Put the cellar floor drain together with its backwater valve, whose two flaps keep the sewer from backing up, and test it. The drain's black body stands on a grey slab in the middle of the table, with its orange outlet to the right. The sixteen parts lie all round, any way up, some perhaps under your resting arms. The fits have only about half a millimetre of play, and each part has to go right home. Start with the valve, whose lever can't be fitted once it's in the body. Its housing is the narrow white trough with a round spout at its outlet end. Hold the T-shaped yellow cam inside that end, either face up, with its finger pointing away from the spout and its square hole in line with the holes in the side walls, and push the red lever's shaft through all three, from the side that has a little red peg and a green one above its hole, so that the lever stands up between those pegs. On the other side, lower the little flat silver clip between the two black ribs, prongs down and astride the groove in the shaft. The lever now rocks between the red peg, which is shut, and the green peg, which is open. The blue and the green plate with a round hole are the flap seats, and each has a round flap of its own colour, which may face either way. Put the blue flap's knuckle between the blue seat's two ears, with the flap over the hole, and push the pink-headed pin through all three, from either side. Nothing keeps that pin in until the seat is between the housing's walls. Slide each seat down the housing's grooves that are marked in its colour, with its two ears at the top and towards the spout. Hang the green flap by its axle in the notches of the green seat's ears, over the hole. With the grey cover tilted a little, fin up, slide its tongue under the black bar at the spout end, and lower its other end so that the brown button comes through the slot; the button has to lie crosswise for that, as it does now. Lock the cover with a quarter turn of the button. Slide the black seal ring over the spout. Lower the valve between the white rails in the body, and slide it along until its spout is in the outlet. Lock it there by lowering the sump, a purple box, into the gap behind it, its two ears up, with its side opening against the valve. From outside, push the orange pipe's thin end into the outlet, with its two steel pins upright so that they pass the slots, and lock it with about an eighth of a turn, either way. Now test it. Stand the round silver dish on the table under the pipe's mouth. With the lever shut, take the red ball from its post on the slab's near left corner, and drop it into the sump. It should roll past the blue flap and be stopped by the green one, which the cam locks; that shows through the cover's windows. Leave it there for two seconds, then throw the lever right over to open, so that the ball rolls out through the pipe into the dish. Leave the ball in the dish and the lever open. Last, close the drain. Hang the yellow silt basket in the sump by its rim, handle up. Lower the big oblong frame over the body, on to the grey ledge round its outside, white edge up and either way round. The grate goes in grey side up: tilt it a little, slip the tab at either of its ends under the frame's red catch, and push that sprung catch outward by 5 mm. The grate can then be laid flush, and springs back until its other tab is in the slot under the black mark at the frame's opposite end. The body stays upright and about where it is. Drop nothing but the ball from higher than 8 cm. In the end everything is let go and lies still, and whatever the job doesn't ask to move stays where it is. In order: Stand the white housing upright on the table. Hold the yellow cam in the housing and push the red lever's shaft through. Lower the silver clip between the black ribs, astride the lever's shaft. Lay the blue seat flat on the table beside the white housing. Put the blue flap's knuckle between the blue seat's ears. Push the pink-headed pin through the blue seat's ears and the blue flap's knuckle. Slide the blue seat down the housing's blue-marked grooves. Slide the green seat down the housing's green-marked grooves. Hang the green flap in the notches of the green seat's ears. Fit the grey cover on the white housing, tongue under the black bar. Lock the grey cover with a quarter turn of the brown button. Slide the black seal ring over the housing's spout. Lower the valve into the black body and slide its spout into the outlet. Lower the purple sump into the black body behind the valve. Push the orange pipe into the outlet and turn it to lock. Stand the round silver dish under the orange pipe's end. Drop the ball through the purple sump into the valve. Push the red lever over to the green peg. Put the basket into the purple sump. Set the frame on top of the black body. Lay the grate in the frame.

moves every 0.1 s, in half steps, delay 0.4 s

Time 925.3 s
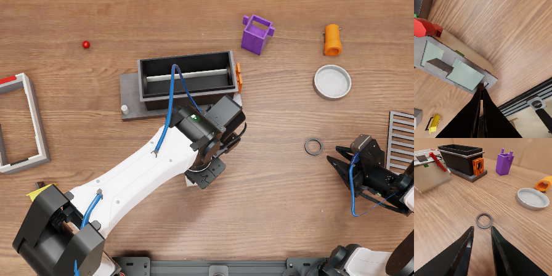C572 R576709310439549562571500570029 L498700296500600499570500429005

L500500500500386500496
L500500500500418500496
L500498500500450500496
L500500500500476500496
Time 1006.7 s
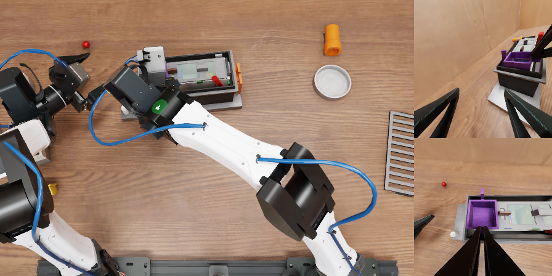C572 R474691345490573568599502512006 L442692354567521571565529430074

R500494500
R500494500
R500494500
R500494500
R500494500
R500494500
R500494500
R500494500
R500494500
R498496498
R497498494504498499495
R497500492
R496502491
R496506491
R496510491
R496508491
R496506491
R496504491
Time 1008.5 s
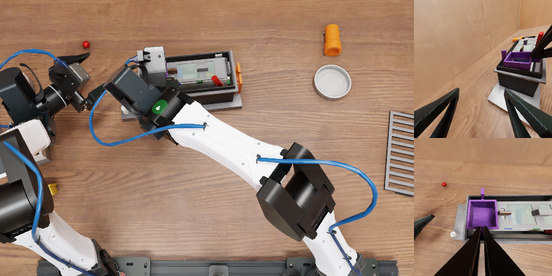C572 R474691345490573568599502512006 L442692354567521571565529430074

R496506491
R496504491
R496504491
R497504492
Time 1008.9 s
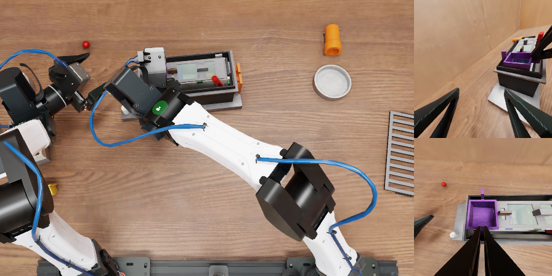C572 R474692345490573568599502512006 L442692354567521571565529430074

R497504492
R497504494
R497504494
R497504494
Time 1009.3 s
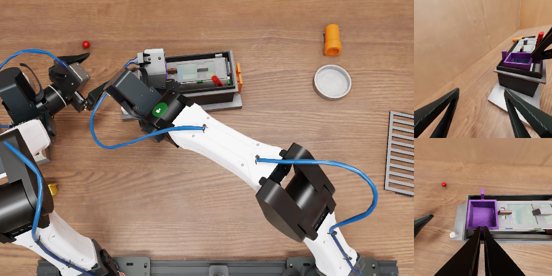C572 R474692345490572569599502512006 L442692354567521571565529430074

R497504494
R497502496
R499502496
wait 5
R500506500
R502510502
R503514504
R503518504
R501524506
R501528506
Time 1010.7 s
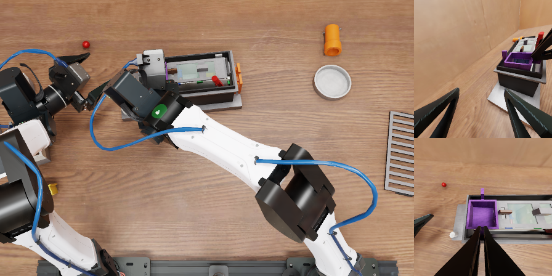C572 R474692345491571570599501512006 L442692354567521571565529430074

R501526506
R501524506
R501522506
R501522506
